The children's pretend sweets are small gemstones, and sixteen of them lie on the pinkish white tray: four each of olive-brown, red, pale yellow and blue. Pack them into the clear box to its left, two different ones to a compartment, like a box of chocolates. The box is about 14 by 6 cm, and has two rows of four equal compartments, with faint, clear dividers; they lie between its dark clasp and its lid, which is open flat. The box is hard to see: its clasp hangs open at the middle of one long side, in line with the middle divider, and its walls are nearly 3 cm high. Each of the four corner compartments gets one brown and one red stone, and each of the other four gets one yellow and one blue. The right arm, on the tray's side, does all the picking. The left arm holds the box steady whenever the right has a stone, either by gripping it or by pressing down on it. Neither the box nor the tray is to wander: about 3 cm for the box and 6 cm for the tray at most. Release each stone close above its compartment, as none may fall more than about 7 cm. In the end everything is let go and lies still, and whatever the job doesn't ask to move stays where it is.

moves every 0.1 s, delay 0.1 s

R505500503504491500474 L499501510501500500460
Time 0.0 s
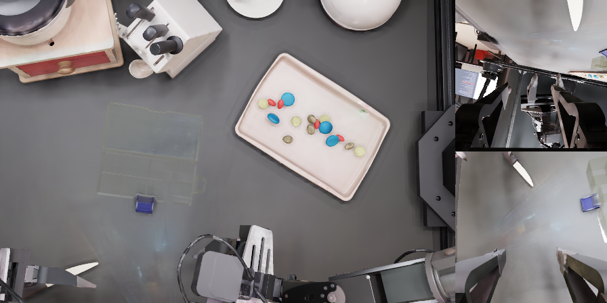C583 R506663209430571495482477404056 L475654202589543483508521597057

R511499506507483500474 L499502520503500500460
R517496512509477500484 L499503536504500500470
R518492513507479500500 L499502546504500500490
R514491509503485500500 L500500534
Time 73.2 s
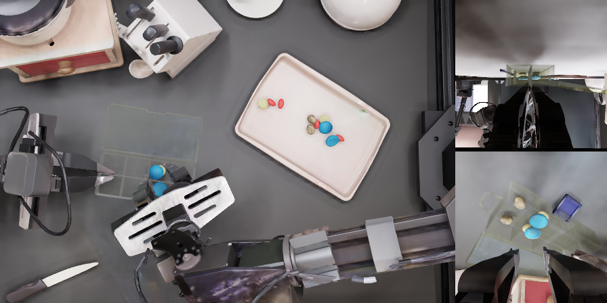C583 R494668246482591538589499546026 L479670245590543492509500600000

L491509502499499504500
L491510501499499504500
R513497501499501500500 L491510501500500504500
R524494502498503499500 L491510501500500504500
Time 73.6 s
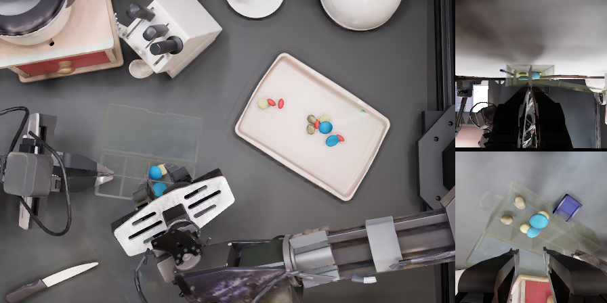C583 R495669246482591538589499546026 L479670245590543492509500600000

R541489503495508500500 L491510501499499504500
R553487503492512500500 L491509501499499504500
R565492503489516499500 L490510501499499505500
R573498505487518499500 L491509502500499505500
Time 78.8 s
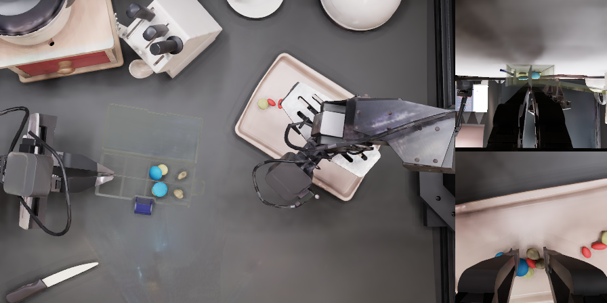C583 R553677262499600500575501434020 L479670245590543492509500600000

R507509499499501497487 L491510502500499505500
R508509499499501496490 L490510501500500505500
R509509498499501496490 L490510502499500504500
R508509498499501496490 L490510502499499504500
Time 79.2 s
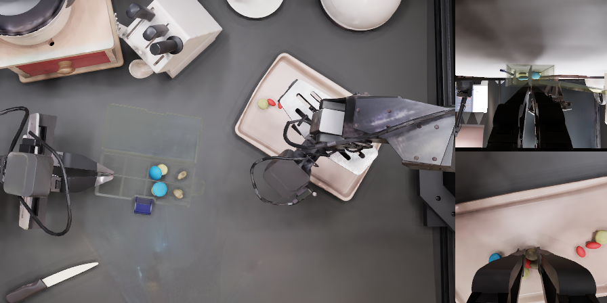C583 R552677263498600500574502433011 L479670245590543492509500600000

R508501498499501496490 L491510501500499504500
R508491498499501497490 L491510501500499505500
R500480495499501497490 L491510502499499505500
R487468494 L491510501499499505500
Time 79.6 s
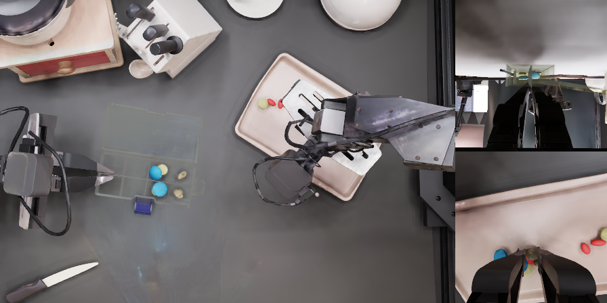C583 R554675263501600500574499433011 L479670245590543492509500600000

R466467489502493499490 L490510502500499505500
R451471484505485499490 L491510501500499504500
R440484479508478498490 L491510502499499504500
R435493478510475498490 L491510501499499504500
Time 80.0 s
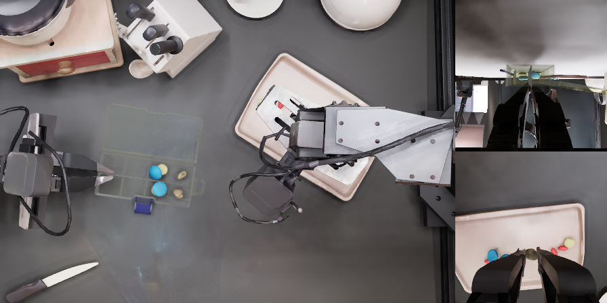C583 R541664259501600504581501441011 L479670245590543492509500600000

R433499478511472498490 L491509502499499504500
R432500478512470498490 L491509501500500504500
R432500479512469498490 L491509501500500504500
R432499479512468498490 L490511501499499505500
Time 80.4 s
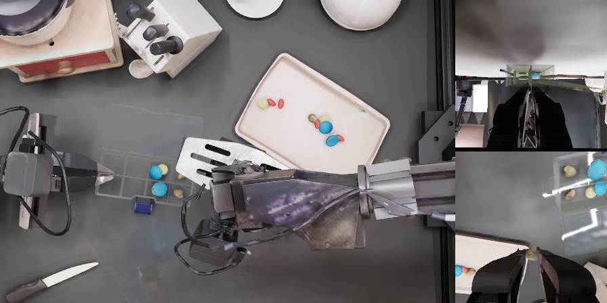C583 R517663252500598518596505474011 L479670245590543492509500600000

R431498480512468499490 L491510501499500505500
R431499479513469499490 L490511501499499505500
R441503482512471499490 L490510501500499505500
R449506484511472500490 L490510501500499505500
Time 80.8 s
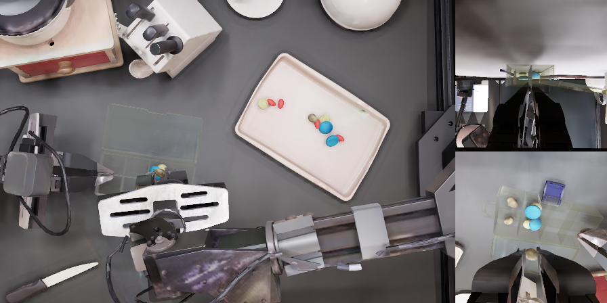C583 R493663245492595530599504514011 L479670245590543492509500600000

R463509489510475500490 L490510502499499505500
R472509493509478500490 L491510501499500504500
R481506495505487501490 L491510501500499504500
R486505497502494501490 L490511501500499505500
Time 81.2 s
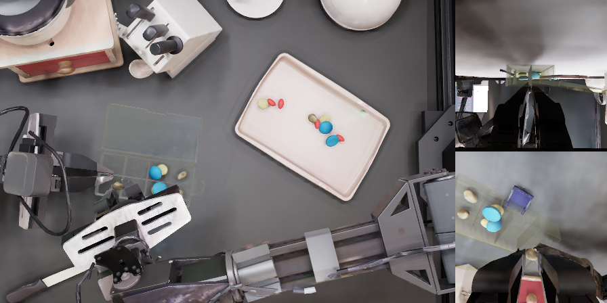C583 R481667241484592537590499543011 L479670245590543492509500600000

R492502497 L491510502499499504500
R496499499 L491510502499499504500
R498499500 L490510501499500505500
R498497499 L491510501500500505500
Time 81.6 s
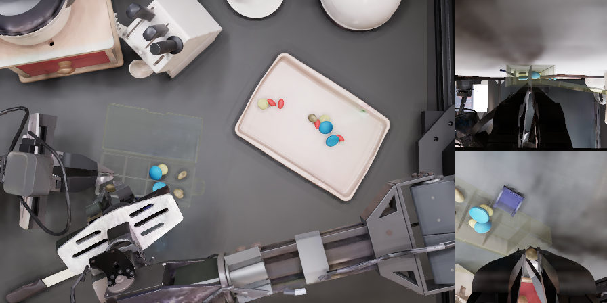C583 R479668240482591537589499545011 L479670245590543492509500600000

R498498499 L490510501500500505500
R498497500 L490511502500499505500
R498498499 L490511501499499505500
R498497500 L491510502499499505500
R498497500 L490510501499499505500
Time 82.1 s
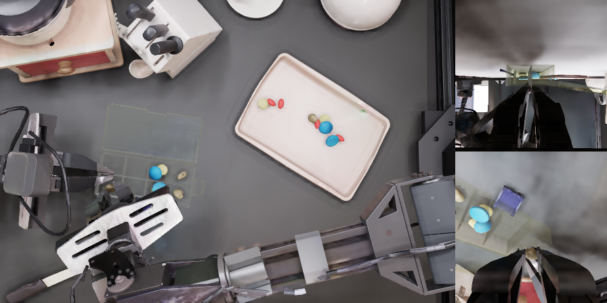C583 R478668240482591537589499545011 L479670245590543492509500600000

R499498500 L491510501500499504500
L491510502500499504500
R498497500 L491510502499499504500
R499498500 L491510501499499504500
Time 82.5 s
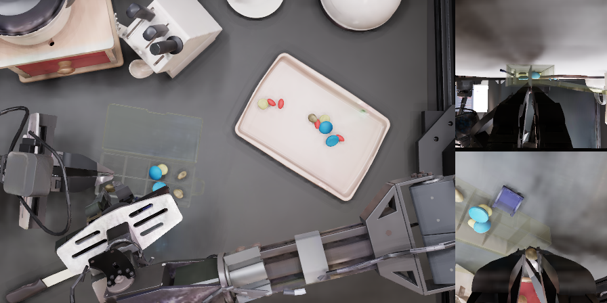C583 R478668240482591537589499545011 L479670245590543492509500600000

R498497500 L491509501499499504500
R498497500 L491509501500499504500
R499498499 L490510502500499505500
L491510501500499505500
L490510501499499505500
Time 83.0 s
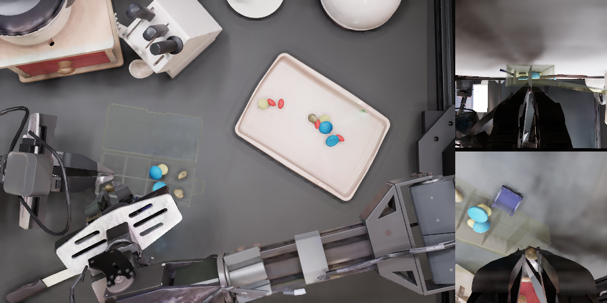C583 R478668240482591537589499545011 L479670245590543492509500600000

R499498500 L491510501499499504500
R499498500 L490510502500500505500
R499498500501500500514 L491510501500500504500
R499499500501500500511 L490510501499500505500
R499499500500500500508 L491510501499499504500
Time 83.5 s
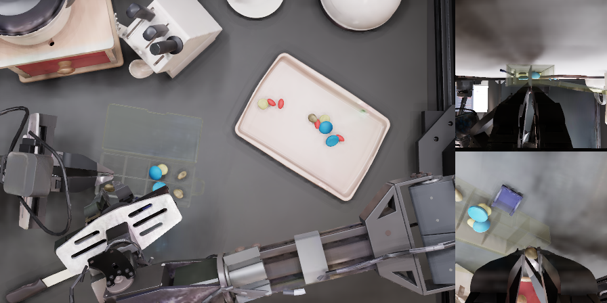C583 R478668240482591537589499545017 L479670245590543492509500600000

R499498499 L490510501500499505500
L491510501500499505500
L490510502499499505500
R511496502 L491510501500500504500
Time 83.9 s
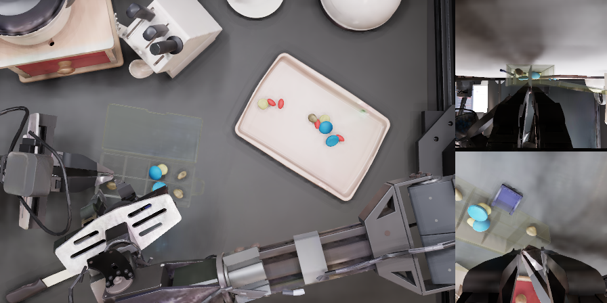C583 R478668240482591538589499545021 L479670245590543492509500600000

R522493505 L491510501500500504500
R538486508498498500500 L490511501499500505500
R548481511495498499500 L491509501500500504500
R560482513493498498500 L491510502500499504500
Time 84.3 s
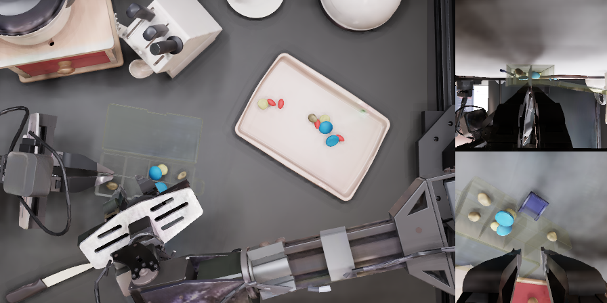C583 R487668242484592536588497547021 L479670245590543492509500600000

R568487516492498497500 L491510501499499505500
R573493520492498496500 L491509501499499504500
R574498521491498495500 L490511502499499505500
R575501521491498494500 L491510502499499505500
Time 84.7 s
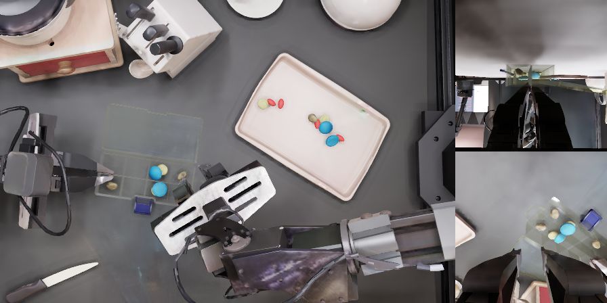C583 R510663246486595527586498551021 L479670245590543492509500600000

R576502520490497494500 L490511501500499505500
R576504519490498494500 L491510500500499504500
R576506519490498494500 L491510501499499504500
R570511517491499493500 L490510502499499504500
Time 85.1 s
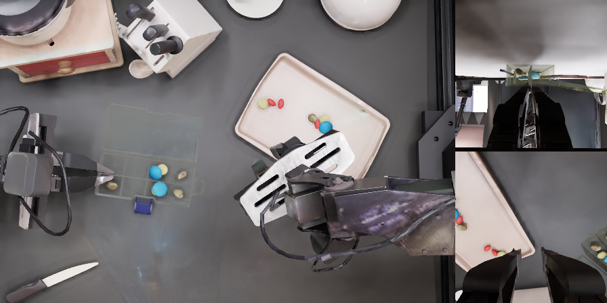C583 R536663252491598515583499556021 L479670245590543492509500600000

R563514515491499493500 L490510502500499505500
R550515511492499493500 L491510501500500505500
R538513508492500494500 L490510501500500505500
R528511505494500495500 L490510500499500504500
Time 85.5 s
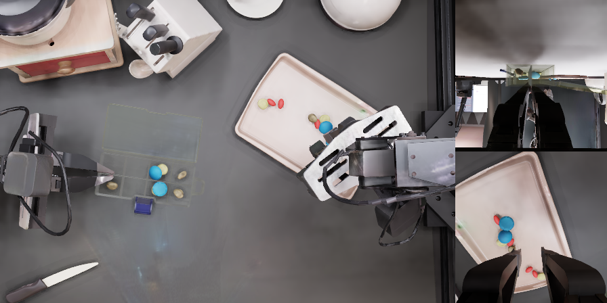C583 R554665256496600505580500559021 L479670245590543492509500600000

R523510504495501495500 L491510501499499504500
R515508502497501496500 L490510501499499505500
R510507502498501496500 L490510501500499505500
R508506501499501497500 L489511502500499505500
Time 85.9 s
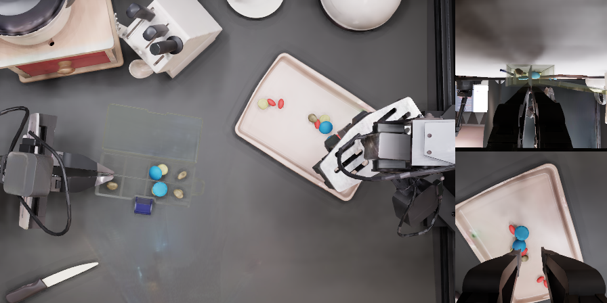C583 R559666257498600501580501560021 L479670245590543492509500600000

R508506501499502497500 L490511501500499505500
R507506501500502497500 L490511501499500505500
R506506501500501497500 L490510501499500504500
R506507501500501497500 L491510502499499504500
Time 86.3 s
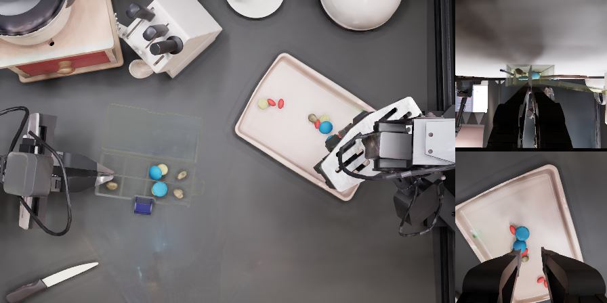C583 R560666257498600500580501560021 L479670245590543492509500600000

R506507501499501497500 L491510501500499505500
R507507501499501497500 L491510501500499505500
R507507501499501497500 L490511501499499505500
R507507501500502497500 L491510502499499504500
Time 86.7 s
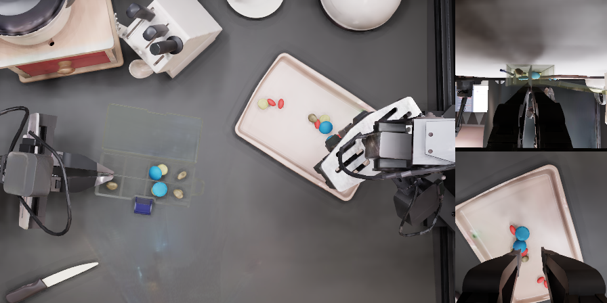C583 R560666257498600500580501560021 L479670245590543492509500600000

R507507501500502497500 L491510502499499504500
R506507501500502497500 L491509501500500504500
R506507501499501497500 L491509501500499504500
R506506501499501497500 L490510501499499505500
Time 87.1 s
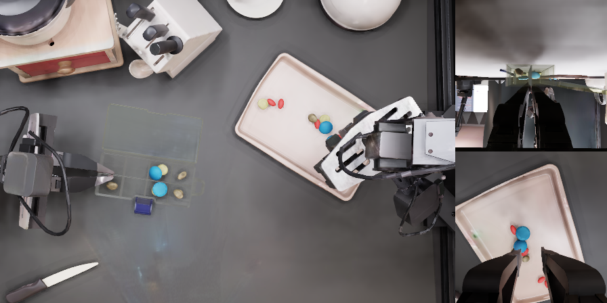C583 R560666257498600501580501560021 L479670245590543492509500600000

R507513506499501496514 L491510501499499504500
R508519512499502496514 L490511502500499505500
R509529516499503495509 L491510502500499505500
R509534517499503495500 L490510502499499505500
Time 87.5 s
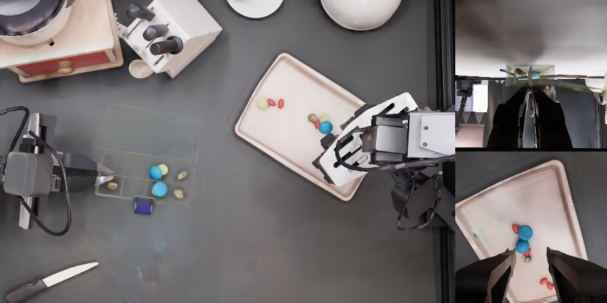C583 R560668259499600500580501560034 L479670245590543492509500600000

R509533511499503495500 L490511502500499505500
R509528505499502496500 L490511501499499505500
R509523501499501496500 L491510501499499504500
R509519501499501496500 L491510502500499504500
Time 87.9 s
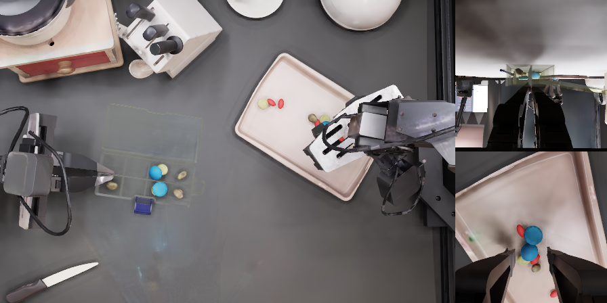C583 R560676263500600500581500559034 L479670245590543492509500600000

R509514501499502496500 L490510501500499505500
R508512501499502497500 L491509501500500504500
R508512501499502497500 L491510502500500505500
R508512501499502497500 L491510501499500504500
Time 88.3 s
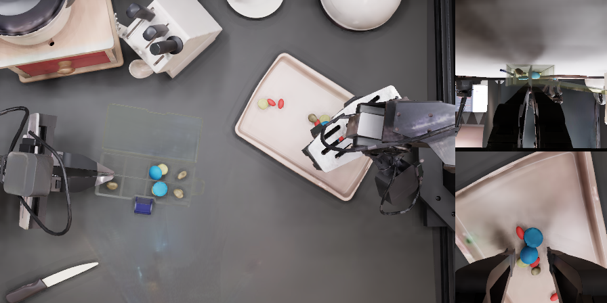C583 R560677263500600500580500560034 L479670245590543492509500600000

R509512500499502496500 L491510501499500504500
R508512501500502496500 L491510501500499505500
R508512501500502496500 L490510501500499505500
R509512500499501496500 L491510501499499505500
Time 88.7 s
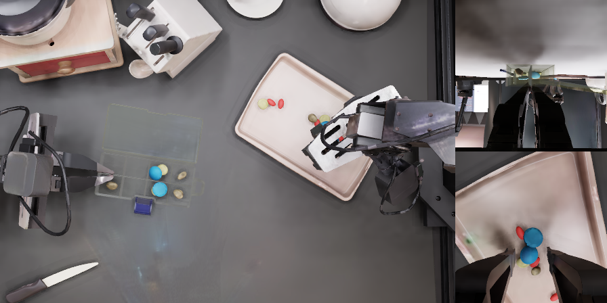C583 R560677263500600500580500559034 L479670245590543492509500600000

R508512500499502497500 L491510501499499504500
R509512501499502496500 L491510502499499504500
R508511501499501497500 L491510502499499504500
R508512500499501497500 L490510501500499505500
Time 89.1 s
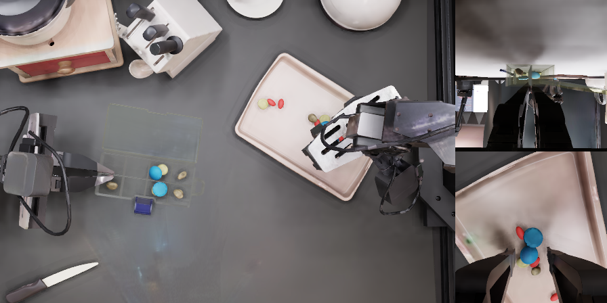C583 R560677263500600500580500559034 L479670245590543492509500600000

R508512501499502497500 L491510501500499505500
R508512501500502496500 L491511501499499505500
R509512500500502496500 L490510501499500504500
R508511501499502497500 L490510502499499505500
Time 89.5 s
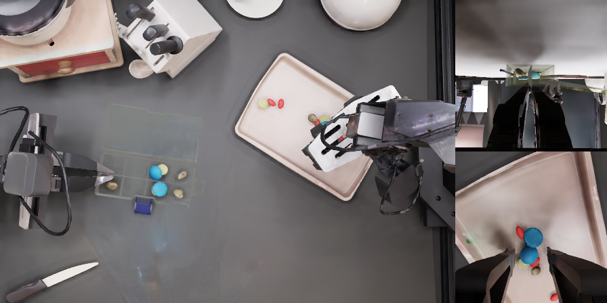C583 R560677263500600500580500559034 L479670245590543492509500600000

R508512500499501496500 L491509501500499504500
R508512501500501497500 L490510501500499505500
R509512501499502496500 L491510501499499504500
R508511501499502497500 L490510501499500504500
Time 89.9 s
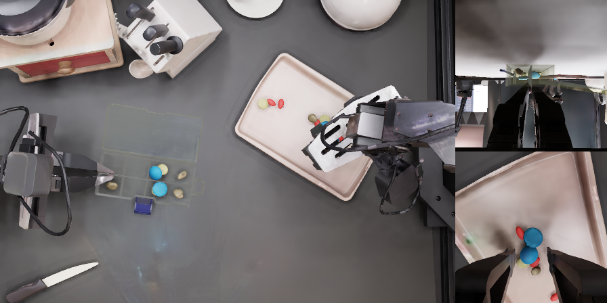C583 R560677263500600500580500559034 L479670245590543492509500600000

R508512500499501496500 L490510502499499505500
R508512501500501496500 L491510501500499505500
R508512501499501497500 L491510501500499505500
R508512501499501497500 L490511502499499505500
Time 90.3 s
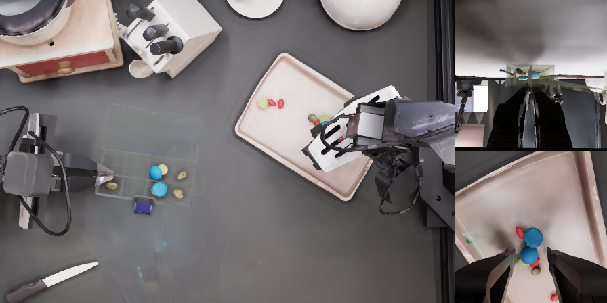C583 R560677263500600500580500559034 L479670245590543492509500600000

R509512500499502496500 L490511501499499505500
R508512501500502496500 L491510502500499504500
R508512501500502496500 L490510501500500504500
R509512500499502496466 L490510501499500504500
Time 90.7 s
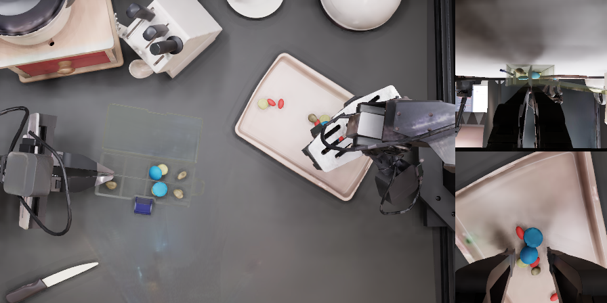C583 R560677263500600500580500559034 L479670245590543492509500600000

R509512500499502496466 L491510501499499505500
R512512502500501495479 L490510501500499505500
R513512503500502495484 L491510501499499505500
R513512503500502495484 L490511501499499505500
